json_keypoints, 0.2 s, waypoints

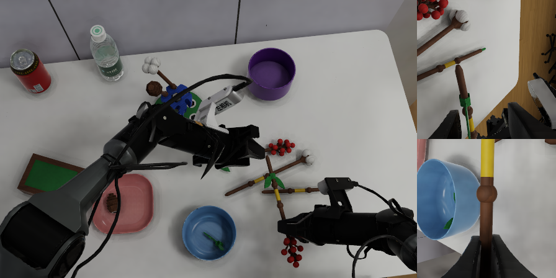R 161 -169 107, 24 69 -69, 9 -72 -69, 7. L 291 -117 171, -12 -76 -63, 1 -64 77, 37. Camera 17 -1 1018, 35 -4 -94, -12 -99 0
{"right": {"points": [133.1, -251.7, 188.9, 160.2, -159.3, 116.1, 162.6, -178.7, 97.3]}, "left": {"points": [305.6, -25.0, 246.6, 291.7, -134.8, 192.3, 291.2, -98.6, 148.8]}}

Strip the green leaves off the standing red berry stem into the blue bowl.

{"right": {"points": [134.0, -251.9, 191.0, 161.2, -161.1, 116.7, 163.4, -175.3, 102.8]}, "left": {"points": [297.9, -31.6, 230.8, 283.0, -138.7, 171.7, 280.7, -101.2, 130.6]}}
